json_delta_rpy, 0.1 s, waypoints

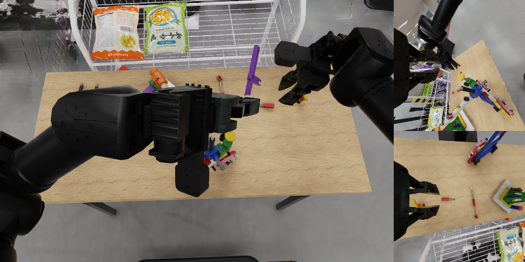R 579 -254 89, 10 27 -96, 99 -10 8, 31. L 436 -101 316, 46 -57 -68, 40 82 -41, 13. Camera 157 10 846, 38 -2 -92, -3 -100 0

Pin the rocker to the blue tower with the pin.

{"right": {"position": {"x": 2.8, "y": -0.2, "z": -18.0}, "rotation": {"roll": -5.6, "pitch": 4.1, "yaw": -3.0}, "grip": 0.34}, "left": {"position": {"x": 0.4, "y": 0.0, "z": 0.0}, "rotation": {"roll": 0.4, "pitch": -0.3, "yaw": -0.1}, "grip": 0.00}}
